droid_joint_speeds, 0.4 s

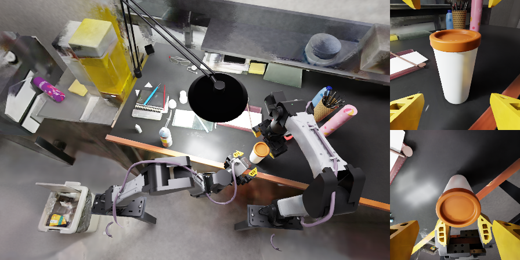R joints 12 86 73 -76 -1 69, 250 -253 154, 0 2 -100, -83 -55 -1, 81. L joints -76 135 59 68 -26 -4, 203 -202 61, 64 -76 -12, -76 -64 0, 73. Camera -99 -1 908, 46 3 -89, 7 -100 0

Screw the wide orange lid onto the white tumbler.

done
